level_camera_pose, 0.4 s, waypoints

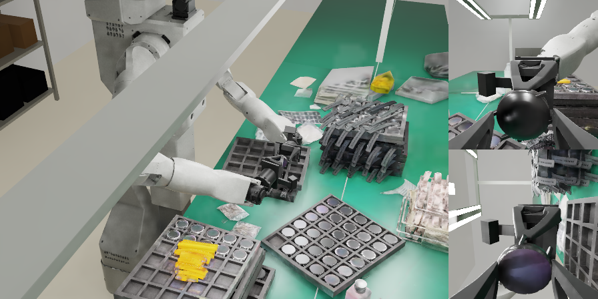R 207 1091 1508, 53 1 85, 0 100 -1, 47. L 216 1091 1533, -34 -26 -91, -94 0 35, 53. Base. Camera 1337, 0 56 83, 100 0 0
R552773627553501585500600499047 L554773633466474409406500535053 B500500500

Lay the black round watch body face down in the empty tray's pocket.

R552773627553501585500600499037 L554773633466474409406501535038
